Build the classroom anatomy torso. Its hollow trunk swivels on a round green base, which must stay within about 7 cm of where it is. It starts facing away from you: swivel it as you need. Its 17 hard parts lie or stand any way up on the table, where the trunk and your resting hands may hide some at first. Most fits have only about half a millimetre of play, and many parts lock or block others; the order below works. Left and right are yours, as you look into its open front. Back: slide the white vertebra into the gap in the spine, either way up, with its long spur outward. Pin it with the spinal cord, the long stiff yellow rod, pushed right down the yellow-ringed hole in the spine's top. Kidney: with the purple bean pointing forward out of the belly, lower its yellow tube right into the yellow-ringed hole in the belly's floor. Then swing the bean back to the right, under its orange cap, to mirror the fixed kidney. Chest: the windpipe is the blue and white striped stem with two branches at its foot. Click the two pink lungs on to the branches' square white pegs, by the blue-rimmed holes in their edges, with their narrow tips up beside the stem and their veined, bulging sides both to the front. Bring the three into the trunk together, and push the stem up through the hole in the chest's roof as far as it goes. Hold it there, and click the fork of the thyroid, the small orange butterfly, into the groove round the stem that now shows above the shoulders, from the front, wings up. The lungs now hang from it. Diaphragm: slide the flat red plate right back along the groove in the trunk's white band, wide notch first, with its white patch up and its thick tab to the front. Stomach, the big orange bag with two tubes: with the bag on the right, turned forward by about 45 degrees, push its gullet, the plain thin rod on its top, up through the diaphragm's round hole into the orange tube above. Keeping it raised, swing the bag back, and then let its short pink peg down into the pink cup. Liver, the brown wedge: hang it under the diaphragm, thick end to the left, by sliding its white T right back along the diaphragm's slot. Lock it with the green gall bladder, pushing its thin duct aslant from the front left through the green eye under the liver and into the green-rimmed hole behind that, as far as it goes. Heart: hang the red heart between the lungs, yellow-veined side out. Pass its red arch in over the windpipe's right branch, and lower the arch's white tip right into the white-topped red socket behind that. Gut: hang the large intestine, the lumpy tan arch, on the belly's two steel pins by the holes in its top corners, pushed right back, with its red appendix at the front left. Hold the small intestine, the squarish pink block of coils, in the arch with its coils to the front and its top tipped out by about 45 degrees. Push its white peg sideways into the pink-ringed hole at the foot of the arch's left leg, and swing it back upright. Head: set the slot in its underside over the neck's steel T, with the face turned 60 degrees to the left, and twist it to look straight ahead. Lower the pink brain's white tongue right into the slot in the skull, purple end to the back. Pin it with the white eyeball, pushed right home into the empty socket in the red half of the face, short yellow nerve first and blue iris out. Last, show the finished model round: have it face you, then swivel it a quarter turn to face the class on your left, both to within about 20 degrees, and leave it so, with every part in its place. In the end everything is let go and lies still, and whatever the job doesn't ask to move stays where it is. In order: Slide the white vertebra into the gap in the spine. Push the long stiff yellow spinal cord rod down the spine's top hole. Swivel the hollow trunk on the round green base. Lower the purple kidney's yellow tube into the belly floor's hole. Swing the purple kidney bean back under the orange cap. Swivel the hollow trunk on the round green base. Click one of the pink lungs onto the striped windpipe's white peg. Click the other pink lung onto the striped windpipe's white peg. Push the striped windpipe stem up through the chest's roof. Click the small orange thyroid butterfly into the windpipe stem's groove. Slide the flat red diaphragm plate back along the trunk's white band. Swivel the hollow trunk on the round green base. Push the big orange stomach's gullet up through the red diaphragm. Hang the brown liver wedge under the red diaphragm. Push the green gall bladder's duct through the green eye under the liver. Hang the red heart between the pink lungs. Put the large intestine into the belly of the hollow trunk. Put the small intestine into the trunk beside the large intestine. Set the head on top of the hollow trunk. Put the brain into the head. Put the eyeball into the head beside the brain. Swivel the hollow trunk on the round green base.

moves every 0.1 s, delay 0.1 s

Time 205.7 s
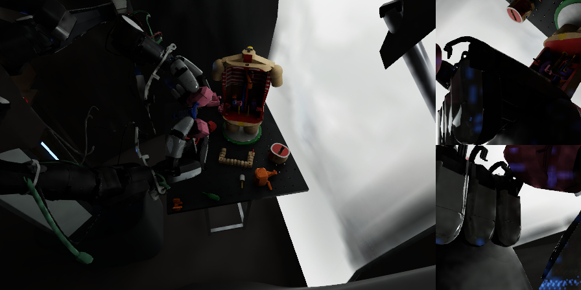C549 R483596348577440523448421468041 L488587371577474442551580532039

L495504496498502501490
L495501495505502500490
L495501495505501500490
L496502494
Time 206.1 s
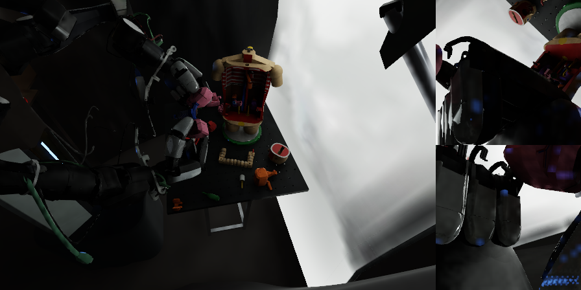C549 R483596348577440524448421468041 L488588371577472443551580531039

L496502495
L495503495
L495503495
L495503495501502502490
L495503495501502502490
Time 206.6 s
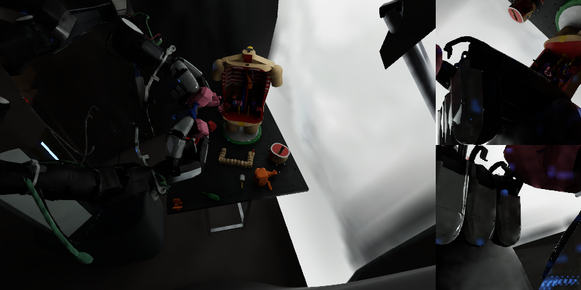C549 R483596348577440524448421468041 L488587371578473443551580532039

L496502495
L496503495
L496503495
L495503496
L495503496
L495503496
L495501498500501500490
L495500501
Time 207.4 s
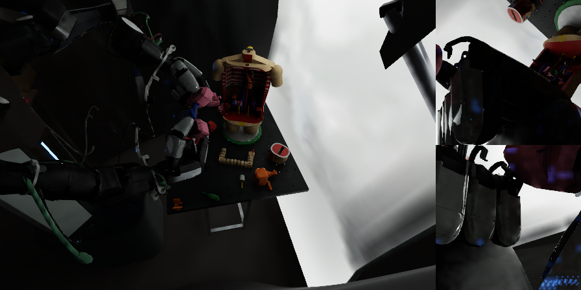C549 R483596348577440524448421468041 L488587371578473443551580532039

L496499504500499500490
L496499505500498499490
R501501498 L497498507
R502502498 L498499506
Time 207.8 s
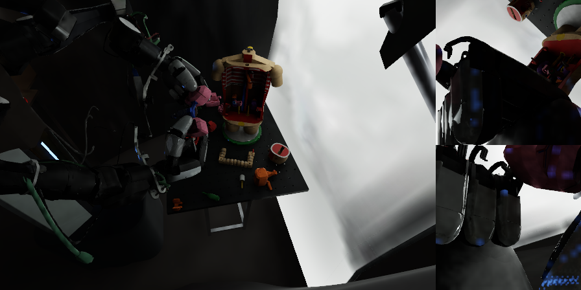C549 R483595349576439525448421467041 L487587372578472444551580532039

R502502497 L500499505
R503502496 L501499504
R503502497 L501499503
R502502497 L501499504
R503501497 L501499504
R502501497 L501499504
R502501498 L501499503
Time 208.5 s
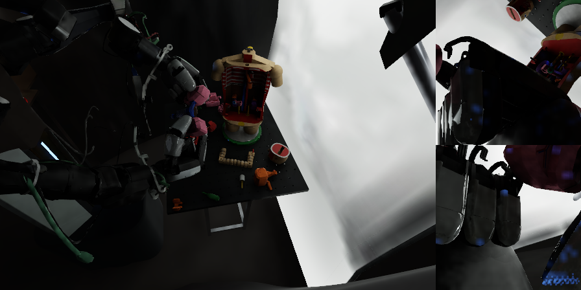C549 R482596349575439525448421467041 L486587373578473444551580532039

R502501498 L502498503
R502501498 L502498503
R502501498 L502499502
R501501498 L502499502
R501501499 L502499502
L501499502
L501499501
